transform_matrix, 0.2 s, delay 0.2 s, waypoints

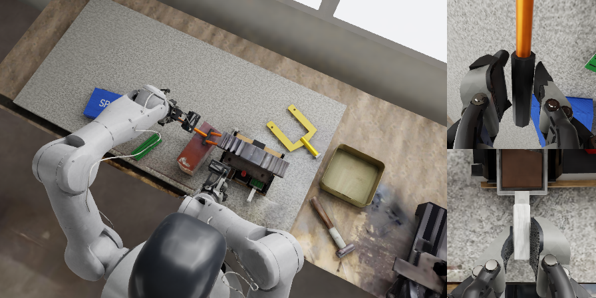R 358 44 42, 58 0 -81, 0 -100 0, 15. L 502 310 103, 30 -2 -95, -95 5 -30, 21. Camera 156 -79 1262, 26 14 -96, 46 -89 0
right matrix: 0.814 -0.001 0.581 0.358 0.001 -1.000 -0.002 0.044 0.581 0.002 -0.814 0.042; gripper: 0.015
left matrix: -0.051 -0.952 0.303 0.502 -0.999 0.047 -0.020 0.310 0.005 -0.304 -0.953 0.103; gripper: 0.021

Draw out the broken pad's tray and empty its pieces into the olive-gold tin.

right matrix: 0.822 0.003 0.570 0.326 0.005 -1.000 -0.002 0.046 0.570 0.005 -0.822 0.050; gripper: 0.000
left matrix: -0.053 -0.959 0.280 0.495 -0.999 0.049 -0.022 0.311 0.007 -0.280 -0.960 0.093; gripper: 0.000
